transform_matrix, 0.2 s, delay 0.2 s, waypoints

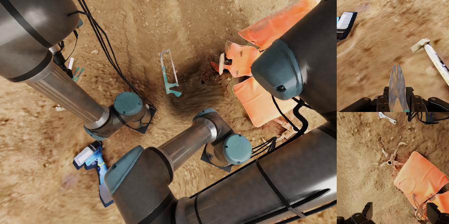R 210 -301 677, 32 -50 -81, 19 87 -46, 87. L 13 696 268, -43 -25 -87, 3 96 -28, 31. Camera -146 -16 995, 29 14 -95, 40 -91 -1
right matrix: -0.927 0.189 0.325 0.210 0.003 0.868 -0.496 -0.301 -0.376 -0.458 -0.805 0.677; gripper: 0.087
left matrix: -0.904 0.025 -0.428 0.013 0.144 0.958 -0.247 0.696 0.404 -0.285 -0.869 0.268; gripper: 0.031

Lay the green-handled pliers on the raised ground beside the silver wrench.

right matrix: -0.927 0.190 0.324 0.209 0.007 0.871 -0.491 -0.301 -0.375 -0.453 -0.809 0.677
left matrix: -0.907 0.037 -0.419 0.022 0.150 0.959 -0.240 0.693 0.393 -0.281 -0.875 0.288; gripper: 0.000
